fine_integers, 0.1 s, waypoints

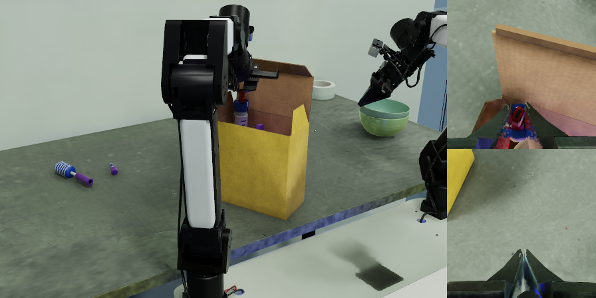R 232 -275 200, 49 42 -77, 65 -76 1, 0. L 325 14 254, 55 -51 -66, -70 -72 -3, 11. Camera -640 667 592, 78 -49 -38, -53 -85 0
23225,-27475,20044,-25789,-9580,-9440,0,32500,1443,25448,24250,-10061,11180,1089

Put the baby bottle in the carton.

23218,-27483,20040,-25821,-9515,-9390,0,32853,1181,22083,25806,-7196,12003,0
